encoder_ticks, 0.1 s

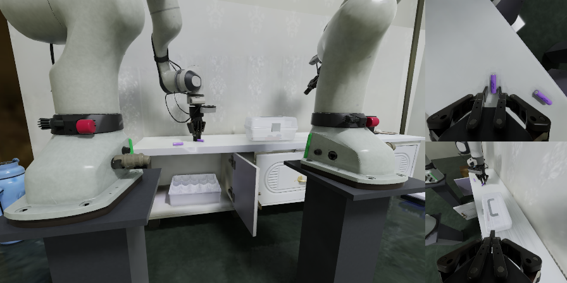R joints -122 29 83 -120 7 110 -112, 427 -552 588, 19 59 -79, 95 -31 0, 0. L joints -18 28 -10 -126 11 153 94, 487 34 344, 0 0 -100, -76 65 0, 30. Camera -405 121 498, 96 -19 -19, -19 -98 0
659,2378,2993,682,2128,3305,775,0,1841,2362,1939,616,2176,3790,3112,30

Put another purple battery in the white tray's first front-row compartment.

659,2378,2993,682,2128,3305,775,0,1842,2358,1938,611,2175,3790,3114,0
